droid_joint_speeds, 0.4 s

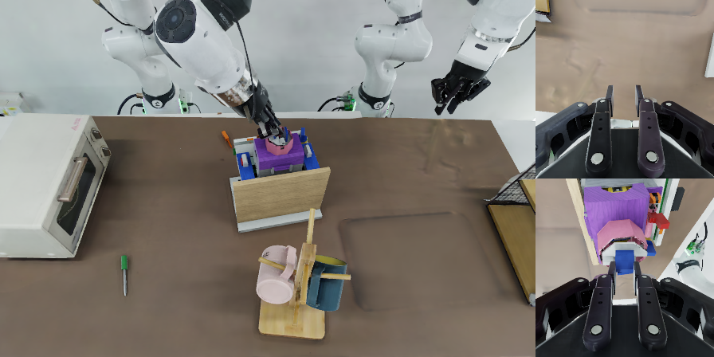R joints 14 12 16 -85 28 99 109, 493 5 331, -22 47 -86, -97 -18 15, 21. L joints -19 -28 11 -124 5 97 -10, 410 430 316, 0 0 -100, 11 -99 0, 28. Camera 1031 -35 884, -58 3 -81, 1 100 2

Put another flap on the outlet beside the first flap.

[0.00, 0.03, 0.00, 0.01, -0.01, 0.02, -0.01, 1.00, 0.00, 0.00, 0.00, 0.00, 0.00, 0.00, 0.00, 0.68]
